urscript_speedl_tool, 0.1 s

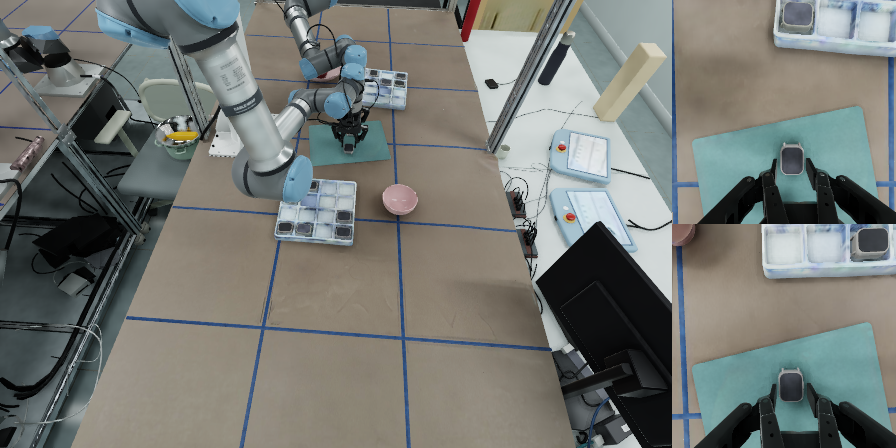R 66 961 1060, 0 100 0, -100 0 10, 47. L 76 960 1166, 0 100 0, 100 0 -7, 48. Camera 995, 1 82 57, 100 -2 0

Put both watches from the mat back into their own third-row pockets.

speedl(in_tool([0.002, 0.001, 0.026, 0.00, 0.00, 0.00]), a=5) # right
rq_move(121) # right
speedl(in_tool([0.001, 0.001, 0.026, 0.00, 0.00, 0.00]), a=5) # left
rq_move(119) # left
